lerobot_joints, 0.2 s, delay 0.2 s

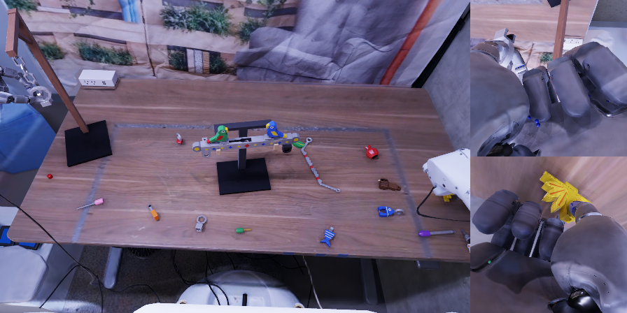R joints -12 -61 -58 -70 55 -59 -37, 561 -641 50, 25 -5 -97, 14 99 -1, 12, tips -45 -154 236, -44 -174 236, -19 -135 143, 4 -133 146, 21 -137 140. L joints 43 68 -10 -65 -5 -17 -45, 575 560 336, 16 -44 -88, 89 46 -7, 6, tips -74 159 212, -75 173 214, -35 141 113, -14 141 110, 7 145 107. Camera 30 10 881, 58 4 -81, 6 -100 0
{"right_j1.pos": -11.9, "right_j2.pos": -60.7, "right_j3.pos": -57.5, "right_j4.pos": -70.2, "right_j5.pos": 54.7, "right_j6.pos": -59.0, "right_j7.pos": -36.8, "right_grip.pos": 13, "right_thumb_x.pos": -44.6, "right_thumb_y.pos": -154.1, "right_thumb_z.pos": 235.5, "right_index_x.pos": -43.8, "right_index_y.pos": -173.7, "right_index_z.pos": 236.3, "right_middle_x.pos": -18.8, "right_middle_y.pos": -135.2, "right_middle_z.pos": 143.4, "right_ring_x.pos": 4.3, "right_ring_y.pos": -132.6, "right_ring_z.pos": 146.2, "right_little_x.pos": 21.2, "right_little_y.pos": -136.8, "right_little_z.pos": 139.7, "left_j1.pos": 42.7, "left_j2.pos": 68.3, "left_j3.pos": -9.8, "left_j4.pos": -64.9, "left_j5.pos": -5.2, "left_j6.pos": -16.8, "left_j7.pos": -44.6, "left_grip.pos": 6, "left_thumb_x.pos": -73.7, "left_thumb_y.pos": 158.8, "left_thumb_z.pos": 211.7, "left_index_x.pos": -75.3, "left_index_y.pos": 173.3, "left_index_z.pos": 213.6, "left_middle_x.pos": -35.0, "left_middle_y.pos": 141.5, "left_middle_z.pos": 113.4, "left_ring_x.pos": -13.6, "left_ring_y.pos": 141.3, "left_ring_z.pos": 109.5, "left_little_x.pos": 7.1, "left_little_y.pos": 145.1, "left_little_z.pos": 107.2}

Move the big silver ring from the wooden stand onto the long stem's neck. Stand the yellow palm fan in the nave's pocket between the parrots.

{"right_j1.pos": -11.9, "right_j2.pos": -60.7, "right_j3.pos": -57.5, "right_j4.pos": -70.2, "right_j5.pos": 54.7, "right_j6.pos": -59.0, "right_j7.pos": -36.8, "right_grip.pos": 0, "right_thumb_x.pos": -44.6, "right_thumb_y.pos": -154.1, "right_thumb_z.pos": 235.5, "right_index_x.pos": -43.8, "right_index_y.pos": -173.7, "right_index_z.pos": 236.3, "right_middle_x.pos": -18.8, "right_middle_y.pos": -135.1, "right_middle_z.pos": 143.4, "right_ring_x.pos": 4.3, "right_ring_y.pos": -132.6, "right_ring_z.pos": 146.2, "right_little_x.pos": 21.2, "right_little_y.pos": -136.8, "right_little_z.pos": 139.7, "left_j1.pos": 48.5, "left_j2.pos": 68.7, "left_j3.pos": -14.3, "left_j4.pos": -68.6, "left_j5.pos": -6.3, "left_j6.pos": -15.3, "left_j7.pos": -43.8, "left_grip.pos": 0, "left_thumb_x.pos": -73.8, "left_thumb_y.pos": 158.6, "left_thumb_z.pos": 211.8, "left_index_x.pos": -75.3, "left_index_y.pos": 173.3, "left_index_z.pos": 213.6, "left_middle_x.pos": -35.0, "left_middle_y.pos": 141.5, "left_middle_z.pos": 113.4, "left_ring_x.pos": -13.6, "left_ring_y.pos": 141.3, "left_ring_z.pos": 109.5, "left_little_x.pos": 7.1, "left_little_y.pos": 145.2, "left_little_z.pos": 107.1}
